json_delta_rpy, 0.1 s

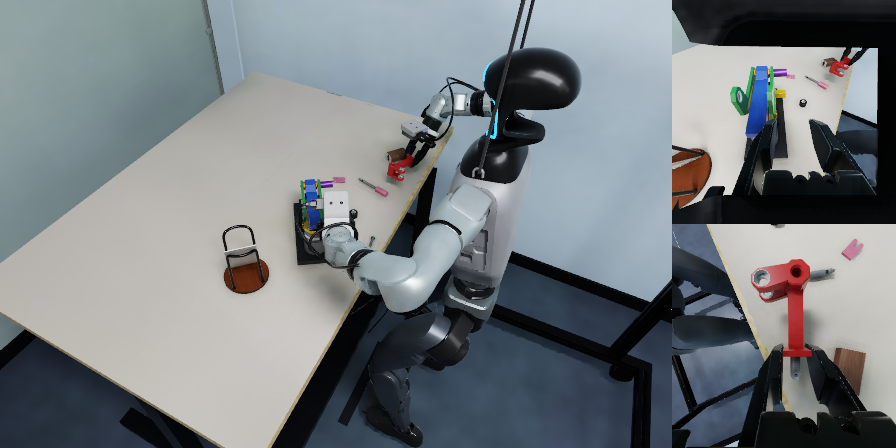R 237 -245 53, 19 53 -83, 94 -35 -1, 24. L 255 121 136, 48 -76 -43, -84 -54 1, 39. Camera -94 711 843, 35 -59 -73, -86 -52 1

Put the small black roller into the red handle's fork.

{"right": {"position": {"x": 1.8, "y": 3.1, "z": 3.3}, "rotation": {"roll": 1.1, "pitch": -0.4, "yaw": 0.1}, "grip": 0.00}, "left": {"position": {"x": -2.1, "y": -5.7, "z": -4.6}, "rotation": {"roll": 0.2, "pitch": 0.2, "yaw": 0.0}, "grip": 0.49}}
